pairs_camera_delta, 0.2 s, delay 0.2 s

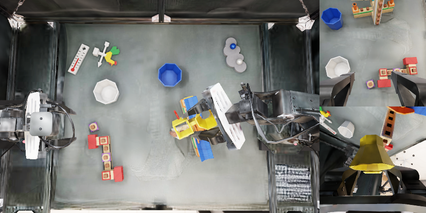R 79 47 545, -66 20 72, 44 88 15, 44. L -235 52 582, 57 9 81, 4 99 -14, 58. Camera 864, 1 -10 -100

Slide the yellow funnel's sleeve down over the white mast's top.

R: position x=+7 y=+22 z=+27 rotation rx=-16.0 ry=-2.8 rz=+9.6 grip=-18 | L: position x=+5 y=+3 z=+7 rotation rx=+2.5 ry=+0.0 rz=+2.2 grip=+1
